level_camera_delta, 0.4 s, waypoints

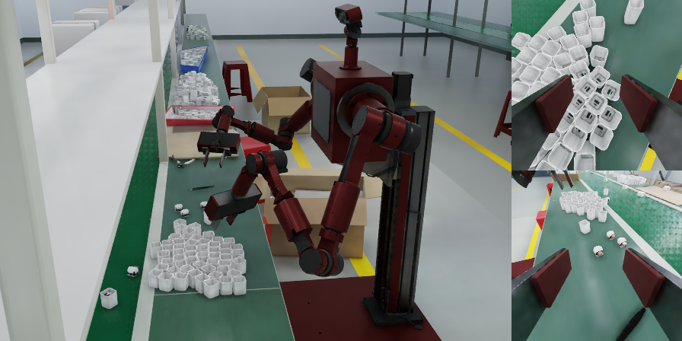R -165 733 2090, -16 49 -85, -98 0 19, 56. L -103 753 1596, -34 83 45, 79 0 61, 50. Base. Camera 868, 0 34 94, 100 0 0

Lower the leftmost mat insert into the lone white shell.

R500500500500500500499 L500500500500500500499 B520498500
